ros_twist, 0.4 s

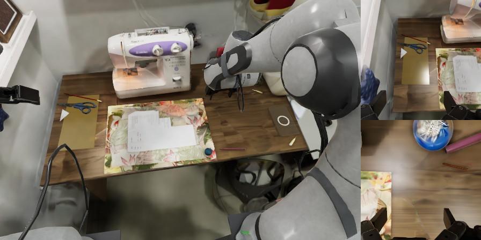R 565 -274 76, 9 0 -100, 4 -100 1, 88. L 352 354 392, 48 -2 -88, -2 -100 1, 88. Camera -18 6 817, 54 -9 -84, -13 -99 3

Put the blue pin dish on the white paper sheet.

right_twist: {linear: {x: 0.136, y: -0.033, z: -0.002}, angular: {x: -0.01, y: 0.01, z: 0.09}}
right_gripper: {position: 0.088}
left_twist: {linear: {x: 0.000, y: 0.000, z: 0.000}, angular: {x: 0.00, y: 0.00, z: 0.00}}
left_gripper: {position: 0.088}
